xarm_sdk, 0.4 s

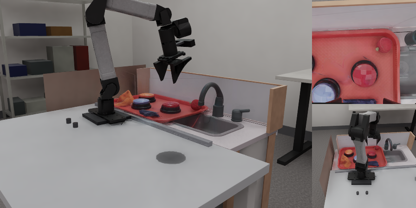R 235 -86 204, 29 1 -96, 4 -100 0, 74. Camera -471 -969 383, 57 78 -24, 81 -59 0
arm.set_servo_cartesian([235.5, -86.3, 203.9, -179.8, -16.9, 2.2])
arm.set_gripper_position(850)

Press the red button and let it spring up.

arm.set_servo_cartesian([231.2, -87.6, 212.3, -180.0, -17.3, 0.4])
